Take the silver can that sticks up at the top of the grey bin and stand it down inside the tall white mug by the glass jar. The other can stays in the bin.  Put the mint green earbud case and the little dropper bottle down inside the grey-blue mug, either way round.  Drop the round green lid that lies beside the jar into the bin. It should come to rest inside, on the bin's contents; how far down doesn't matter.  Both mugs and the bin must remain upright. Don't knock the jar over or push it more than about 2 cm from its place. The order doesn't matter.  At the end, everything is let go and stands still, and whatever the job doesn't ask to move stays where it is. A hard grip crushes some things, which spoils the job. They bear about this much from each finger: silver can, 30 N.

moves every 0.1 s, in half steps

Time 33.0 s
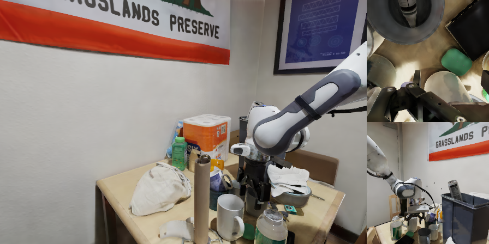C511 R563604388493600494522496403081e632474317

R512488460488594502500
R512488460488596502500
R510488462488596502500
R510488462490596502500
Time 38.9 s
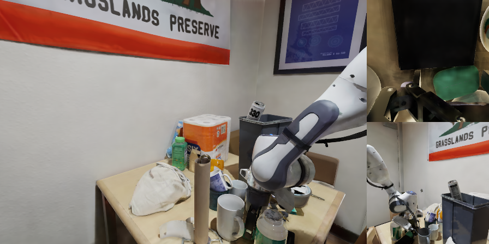C511 R562627379487599492445486418081e623480320

hold
hold
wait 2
R502498498500500500460
R502498498500500500460
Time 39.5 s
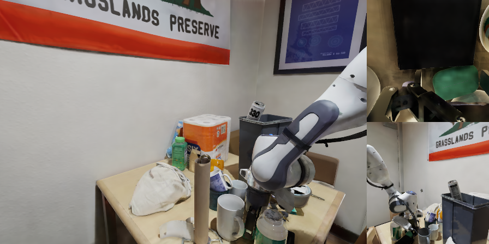C511 R562627379487599492445486418074e623480320

R502498498500500500460
R502500498500500498460
R504502496498500498460
R504502496498500498460
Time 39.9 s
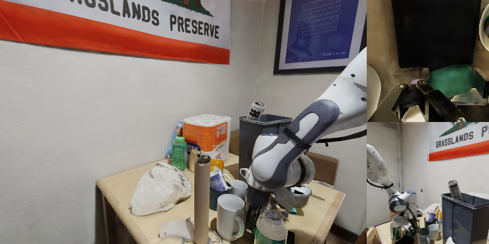C511 R562626379487599492445486418062e623480320

R504502496498500498460
R504502496
R504502496
R502502496
R504502496
R504502496
R502502496
R502502496
R502502498
